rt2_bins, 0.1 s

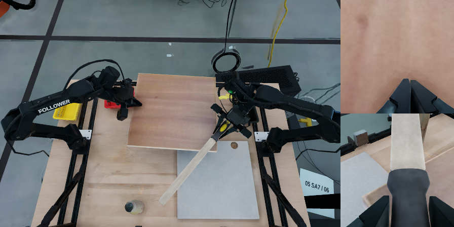R -15 -171 255, -65 62 -44, 65 75 10, 25. L 129 156 218, 1 -76 -65, -100 -1 0, 0. Camera -274 12 1025, 41 1 -91, 2 -100 0

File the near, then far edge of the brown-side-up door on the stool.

0 134 138 130 127 128 128 255 128 128 128 128 128 128 255
